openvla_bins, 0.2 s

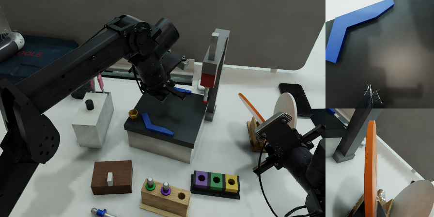R 257 52 607, -18 -51 84, 77 -60 -20, 6. L 0 -27 693, 23 47 85, 77 45 -45, 0. Camera 606, 0 -72 -70

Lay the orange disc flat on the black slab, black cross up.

125 132 128 139 127 102 0 128 128 128 128 128 128 0
